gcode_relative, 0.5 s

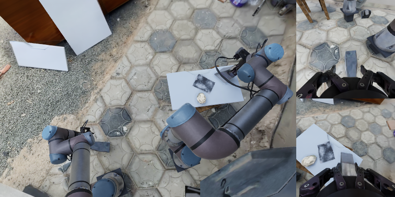R 358 -665 401, 26 1 -97, 38 -92 10, 55. L 300 286 156, -20 -40 -89, -90 44 1, 88. Camera 64 -19 1343, 30 -11 -95, -35 -94 0

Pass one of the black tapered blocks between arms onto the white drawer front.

T1 G91 G1 X-3.8 Y-0.8 Z-2.6 A0.0 B0.0 C0.0 S18.7
